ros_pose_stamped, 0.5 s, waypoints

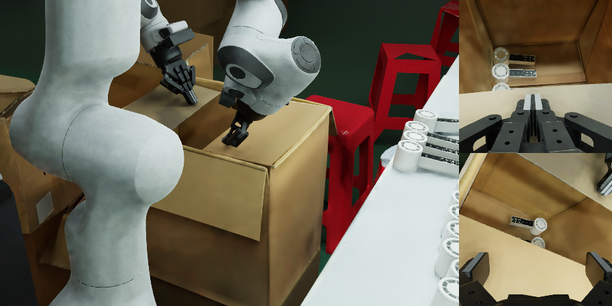R 472 -68 144, 12 71 -70, 72 42 55, 85. L 544 162 116, 13 -56 -81, -97 -24 1, 1. Camera -314 -893 688, 60 64 -48, 73 -69 0
right_pose: {position: {x: 0.4722, y: -0.0680, z: 0.1444}, orientation: {x: -0.387, y: -0.836, z: -0.377, w: 0.102}}
right_gripper: {position: 0.0850}
left_pose: {position: {x: 0.5442, y: 0.1622, z: 0.1164}, orientation: {x: 0.751, y: -0.586, z: 0.238, w: 0.191}}
left_gripper: {position: 0.0012}

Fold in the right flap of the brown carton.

right_pose: {position: {x: 0.4729, y: -0.0695, z: 0.1458}, orientation: {x: -0.386, y: -0.836, z: -0.377, w: 0.102}}
right_gripper: {position: 0.0846}
left_pose: {position: {x: 0.5451, y: 0.1643, z: 0.1185}, orientation: {x: 0.751, y: -0.587, z: 0.236, w: 0.187}}
left_gripper: {position: 0.0002}
